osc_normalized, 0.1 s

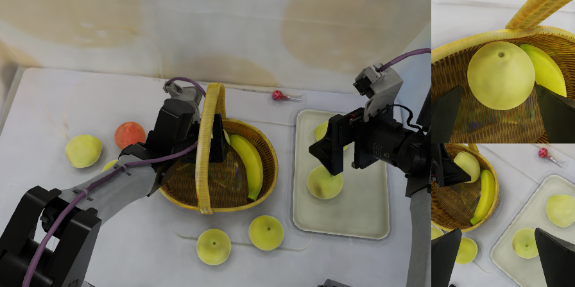R 284 -216 245, 63 51 -58, 50 -85 -20, 86. L 351 3 55, 58 -46 -67, -19 -88 44, 87. Camera 3 4 864, 40 -2 -92, -1 -100 2

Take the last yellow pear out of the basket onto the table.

[0.000, 0.000, 0.000, 0.000, 0.000, 0.000, -1.00, 0.009, -0.007, -0.009, 0.000, 0.000, 0.000, -1.00]
